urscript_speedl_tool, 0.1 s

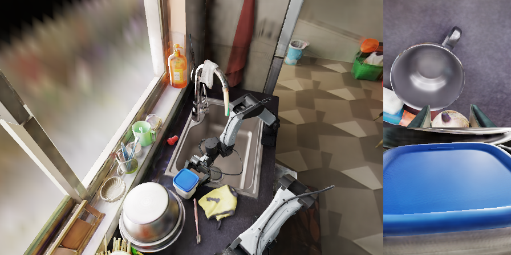R -2 930 523, -63 16 -76, -77 0 63, 90. L 94 870 140, -11 99 5, 8 -5 100, 30. Camera 982, 0 74 68, 100 0 0

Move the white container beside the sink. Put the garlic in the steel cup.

speedl(in_tool([-0.008, -0.001, -0.001, 0.00, 0.00, 0.00]), a=5) # right
rq_move(128) # right
speedl(in_tool([-0.005, -0.029, 0.005, 0.01, -0.01, -0.03]), a=5) # left
rq_move(255) # left
